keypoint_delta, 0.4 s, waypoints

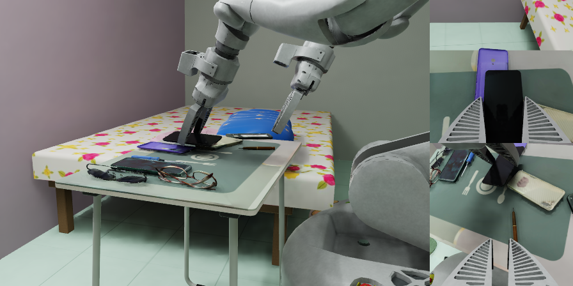R 167 169 993, -45 88 -17, 0 19 98, 27. L -62 190 995, -35 87 34, 44 -17 88, 70. Camera 235, 0 21 98, 100 -1 0

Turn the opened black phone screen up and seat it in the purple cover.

R487486509500510534499496527 L488499507482515468493492484
